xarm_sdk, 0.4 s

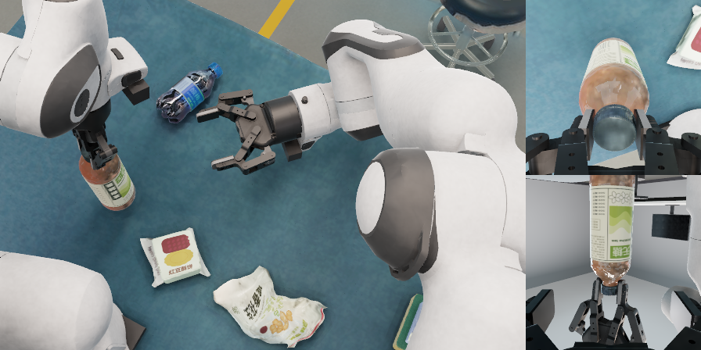R 363 199 155, -71 71 1, -71 -71 0, 85. L 241 328 218, -19 8 -98, -43 -90 1, 29. Camera 30 -77 1008, 35 18 -92, 46 -89 0
right.set_servo_cartesian([363.1, 199.1, 155.2, 12.6, 89.5, 147.7])
right.set_gripper_position(850)
left.set_servo_cartesian([240.6, 328.4, 218.4, 179.3, 11.6, -25.4])
left.set_gripper_position(291)

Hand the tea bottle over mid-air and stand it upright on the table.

right.set_servo_cartesian([366.0, 195.6, 153.4, 41.0, 89.6, 176.4])
left.set_servo_cartesian([230.5, 342.0, 199.3, 179.5, 11.5, -25.5])
left.set_gripper_position(2)
